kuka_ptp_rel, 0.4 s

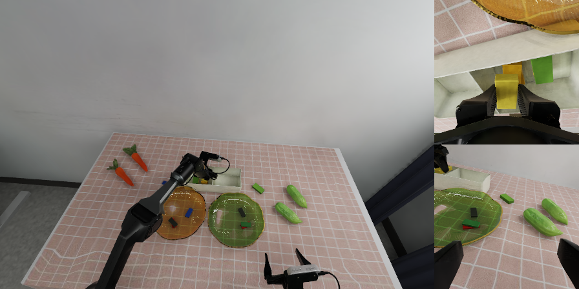R joints 5 0 2 3 19 -13, 178 -274 133, 95 10 -30, 16 -97 17, 100. L joints -26 141 -134 -2 62 -9, 525 26 73, 36 -19 -92, 31 95 -8, 28. Camera -41 -44 903, 68 3 -73, 7 -100 3

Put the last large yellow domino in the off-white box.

L: PTP_REL {A1 -0.17, A2 1.54, A3 -0.84, A4 0.53, A5 0.38, A6 -0.71}
L: GRIP(17.2)
